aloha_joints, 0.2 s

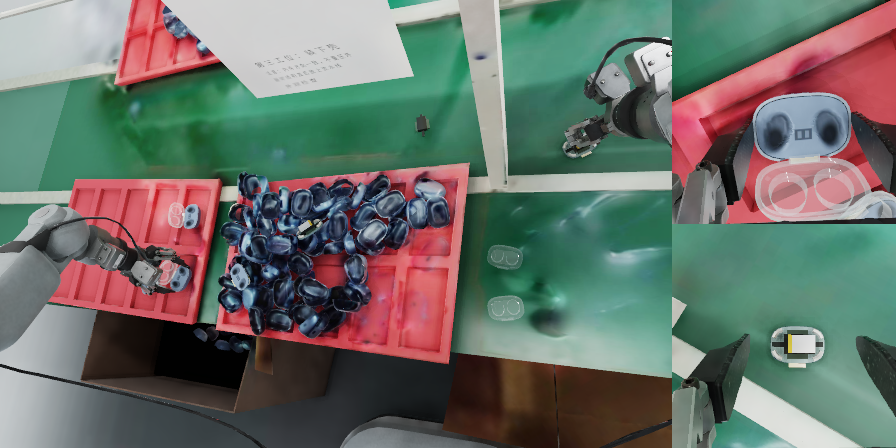R joints 55 59 -133 62 117 -23 -29, 700 -313 96, 40 23 -89, 50 -87 0, 70. L joints 114 28 -46 -72 -24 -33 64, 397 537 35, -10 -11 -99, -93 37 5, 61. Camera 304 -200 861, 25 38 -89, 11 -93 -36
[1.998, 0.487, -0.808, -1.255, -0.426, -0.568, 1.114, 0.61, 0.964, 1.035, -2.329, 1.080, 2.044, -0.399, -0.511, 0.70]

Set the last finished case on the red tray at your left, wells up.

[2.002, 0.487, -0.810, -1.253, -0.432, -0.562, 1.114, 0.74, 0.964, 1.035, -2.329, 1.080, 2.044, -0.399, -0.511, 0.70]
